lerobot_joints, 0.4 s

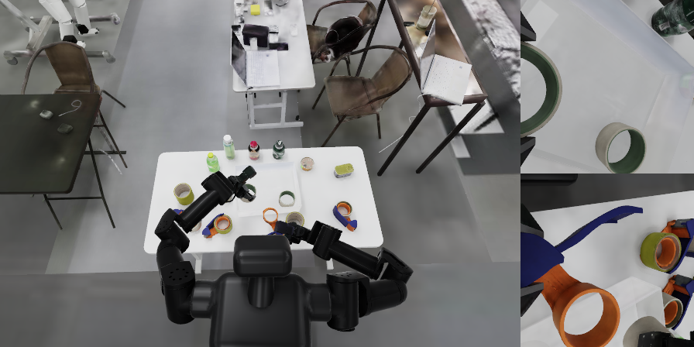R joints -24 -54 59 -128 -19 48 18, 345 -75 125, 30 54 -79, 95 -23 20, 44. L joints -51 26 -59 -79 29 56 -26, 558 83 120, 31 -43 -85, -82 -57 -1, 87. Camera -100 -17 1474, 49 3 -87, 3 -100 -2
{"right_j1.pos": -24.2, "right_j2.pos": -54.2, "right_j3.pos": 58.7, "right_j4.pos": -128.4, "right_j5.pos": -19.3, "right_j6.pos": 48.2, "right_j7.pos": 17.5, "right_grip.pos": 41, "left_j1.pos": -50.8, "left_j2.pos": 26.5, "left_j3.pos": -58.6, "left_j4.pos": -78.8, "left_j5.pos": 29.5, "left_j6.pos": 55.6, "left_j7.pos": -26.2, "left_grip.pos": 82}

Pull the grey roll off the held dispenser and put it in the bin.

{"right_j1.pos": -24.2, "right_j2.pos": -54.2, "right_j3.pos": 58.7, "right_j4.pos": -128.4, "right_j5.pos": -19.3, "right_j6.pos": 48.2, "right_j7.pos": 17.5, "right_grip.pos": 0, "left_j1.pos": -49.4, "left_j2.pos": 24.7, "left_j3.pos": -59.9, "left_j4.pos": -73.5, "left_j5.pos": 28.0, "left_j6.pos": 50.9, "left_j7.pos": -26.5, "left_grip.pos": 43}
